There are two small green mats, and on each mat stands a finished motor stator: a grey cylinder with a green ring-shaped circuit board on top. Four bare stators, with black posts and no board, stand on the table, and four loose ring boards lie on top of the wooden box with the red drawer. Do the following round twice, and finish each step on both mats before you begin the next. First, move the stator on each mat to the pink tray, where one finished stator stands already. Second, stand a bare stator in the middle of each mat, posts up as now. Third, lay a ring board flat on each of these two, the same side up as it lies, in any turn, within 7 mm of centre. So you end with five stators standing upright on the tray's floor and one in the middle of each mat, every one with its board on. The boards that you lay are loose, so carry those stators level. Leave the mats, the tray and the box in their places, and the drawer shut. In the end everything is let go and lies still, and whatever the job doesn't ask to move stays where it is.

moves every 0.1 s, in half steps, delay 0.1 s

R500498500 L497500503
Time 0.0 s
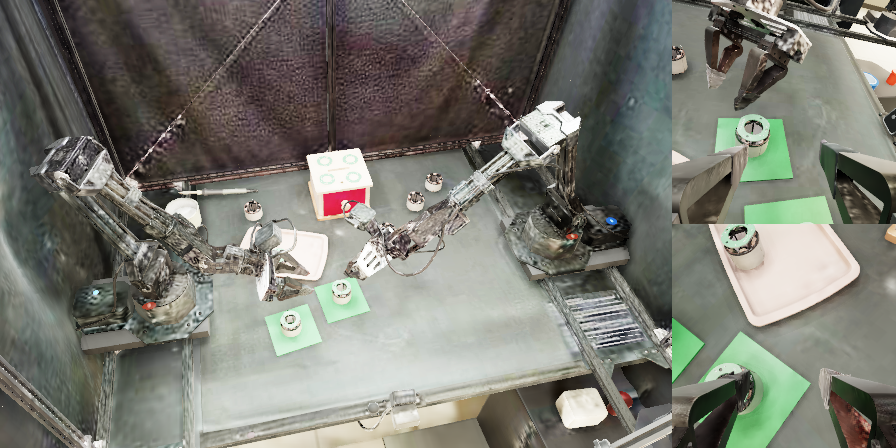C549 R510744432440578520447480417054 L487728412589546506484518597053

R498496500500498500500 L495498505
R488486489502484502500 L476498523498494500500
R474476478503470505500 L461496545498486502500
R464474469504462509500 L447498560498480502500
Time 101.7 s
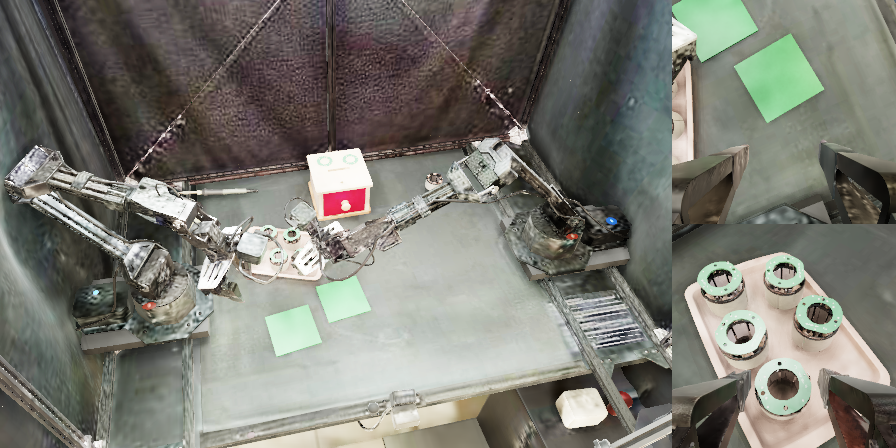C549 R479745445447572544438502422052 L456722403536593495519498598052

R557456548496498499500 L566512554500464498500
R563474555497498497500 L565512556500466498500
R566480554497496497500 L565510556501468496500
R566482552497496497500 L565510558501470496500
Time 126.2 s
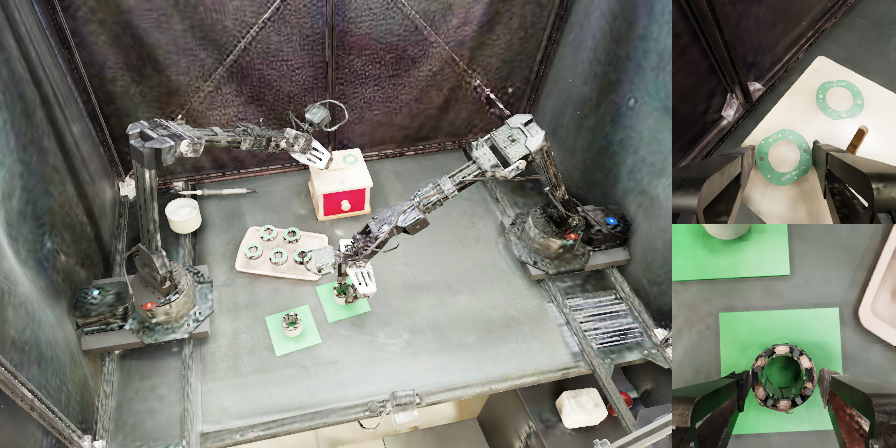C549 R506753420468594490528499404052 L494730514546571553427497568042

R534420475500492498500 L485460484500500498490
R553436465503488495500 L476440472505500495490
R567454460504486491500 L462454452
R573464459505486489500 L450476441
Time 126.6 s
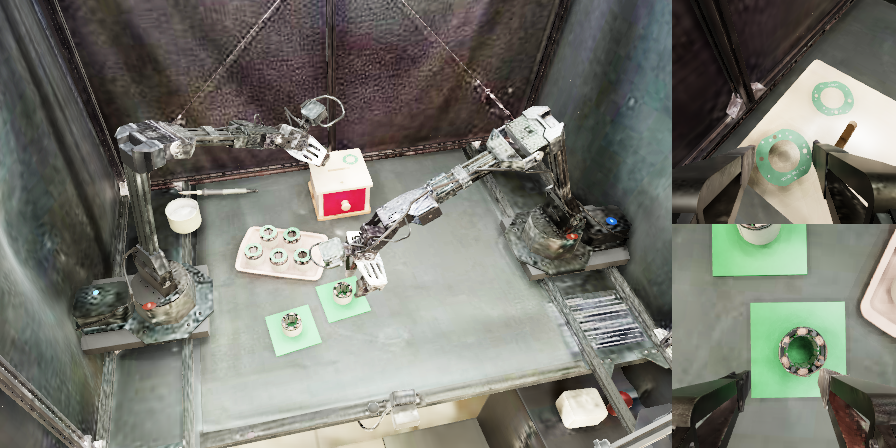C549 R513742416471595489532499405052 L491724511547571553427498568042

R574472461505486487500 L447496435500502502490
R573476465507486485500 L448502433
R565480467505486489500 L448508433
R557482474504488491500 L449510433498502502490
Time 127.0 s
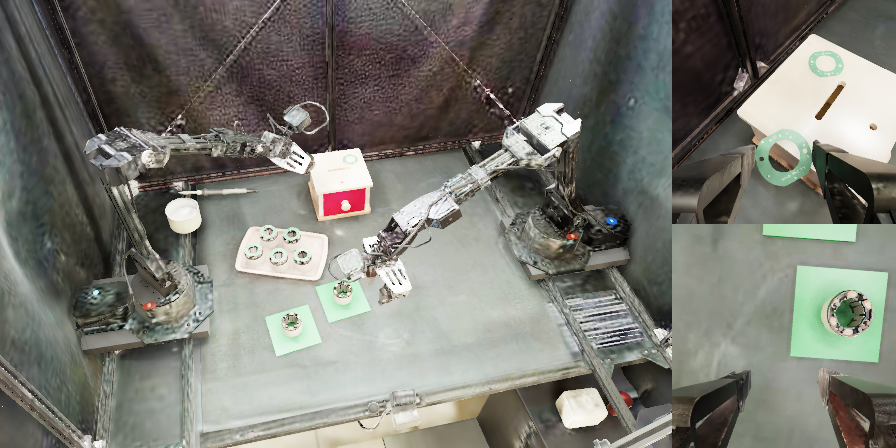C549 R525739409481598491540499409052 L482722500547571553426497568042

R545484482503490495500 L454512430
R538486484503492497500 L457516427498506502490
R530490486501494496500 L467518421500510500490
R525490489500494498500 L471520418500510500490
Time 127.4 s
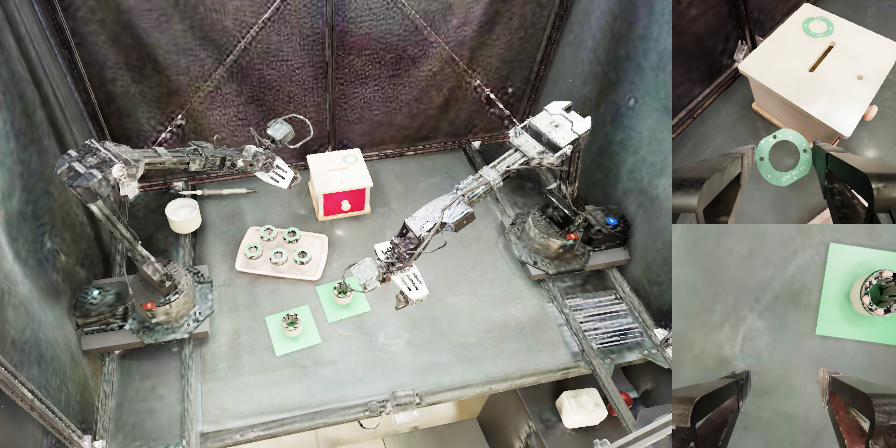C549 R533737405485599492545499411052 L473723489547571552428498569042

R520492492 L476520415500512500490
R518492494 L481520414500514500490
R515494495500496500500 L486522415502518500490
R512496494 L491526412502520500490
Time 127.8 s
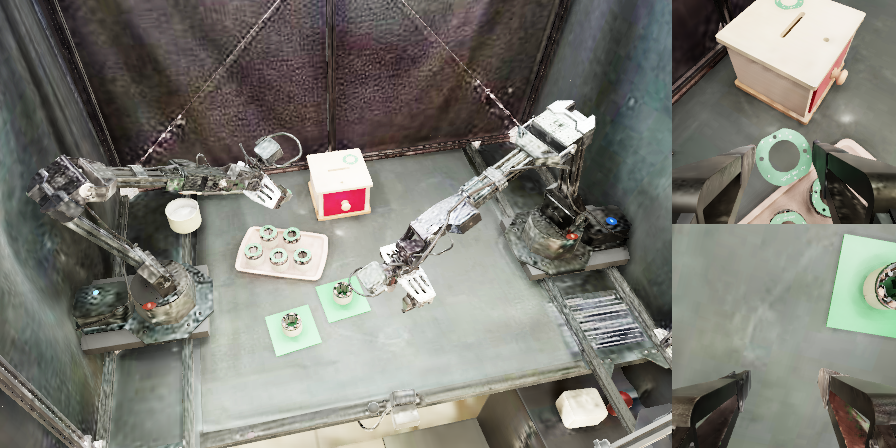C549 R536737404486599492547499412052 L469724474552569550433498574042

R509500498 L495524413502522498490
R507502497 L499524412500524498490
L501526412500526498490
R504496499 L504526411500528500490
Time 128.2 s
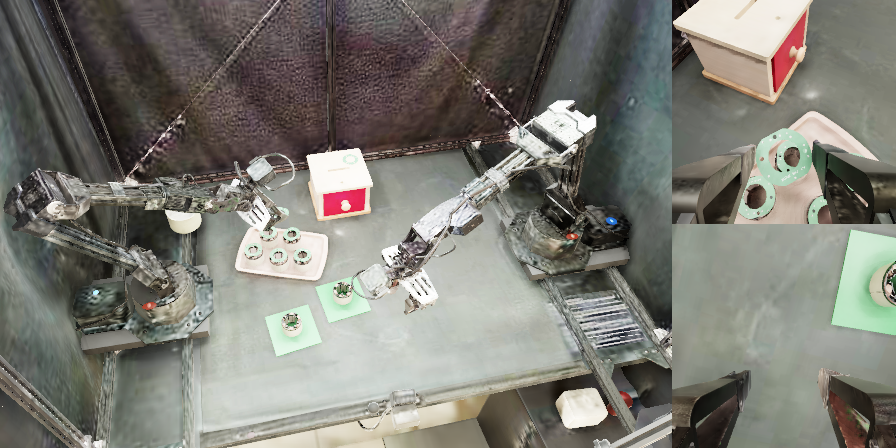C549 R537738403487599492548499412052 L469726460560566544443498582042

R504496499 L508526412500528500490
R502494500 L508528412502530500490
R502494500 L510526412500532500490
R502496500 L512528412500534502490
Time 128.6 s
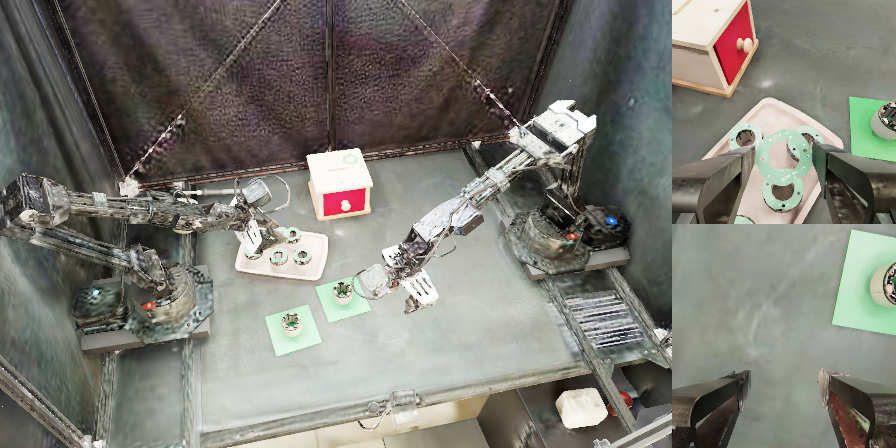C549 R537738403486599492548499412052 L470728445569564534458498591042

L512526412499534504490
L512526412499534504490
L511528414499536506490
L511528414498534508490
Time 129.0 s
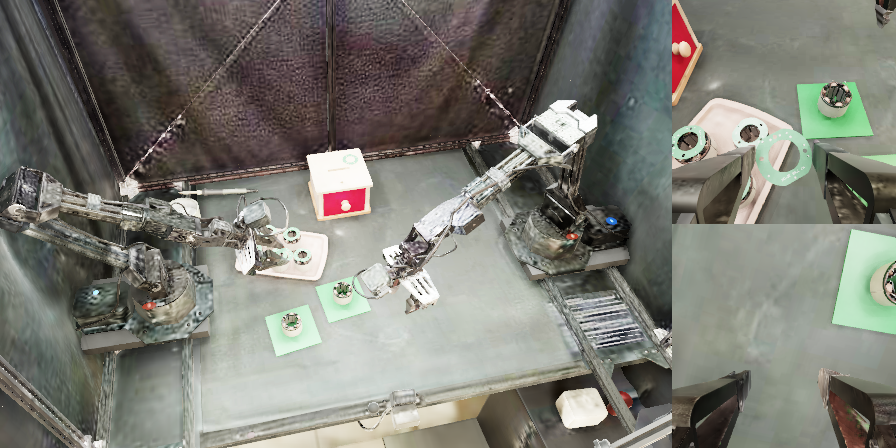C549 R537738403486599492548499412052 L473729430576562519477497597042

L510528412500536508490
L509530414500536510490
L509534416499534512490
L508534420501532515490
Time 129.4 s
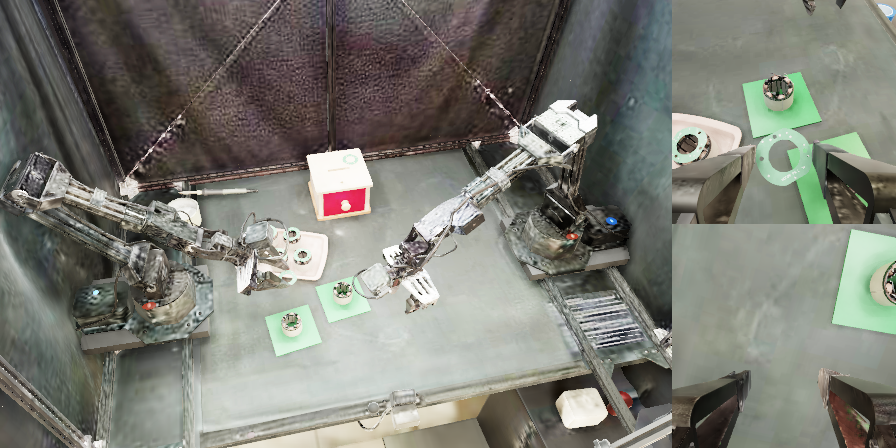C549 R537738403486599492548499412052 L475732415577564503499497600042

L506524448500520510490
L508520457500516508490
L509524461502514511490
L506522466502512509490
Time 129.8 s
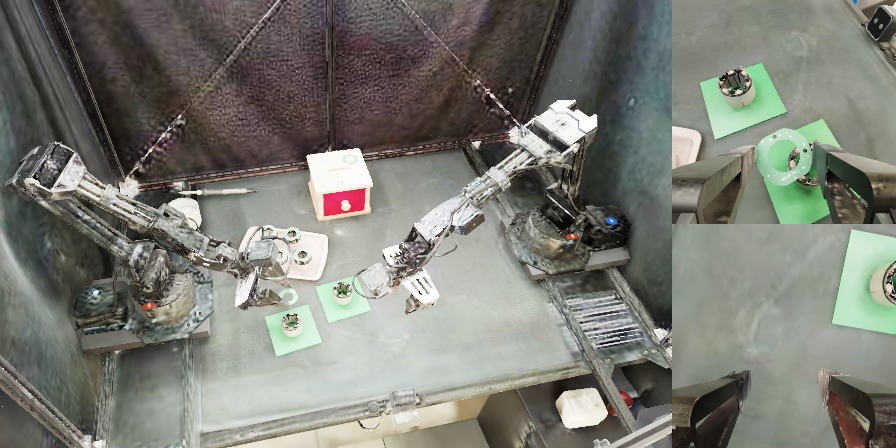C549 R537738403486599492548499412052 L476735406574567493512497599042

L504522472502510509490
L503524476502508511490
L502522480502508509490
L502522484503506507490
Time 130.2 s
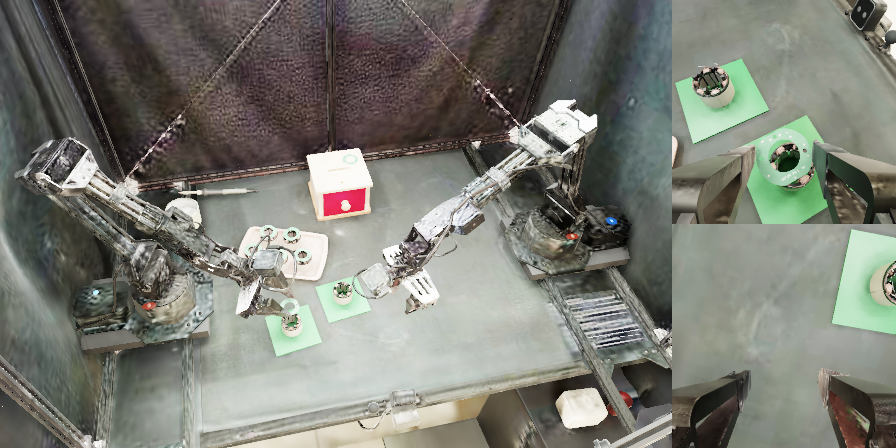C549 R537738403486599492548499412052 L477737401571570489517498598042

L502524490501504504490
L502520492
L499520496
L497522495
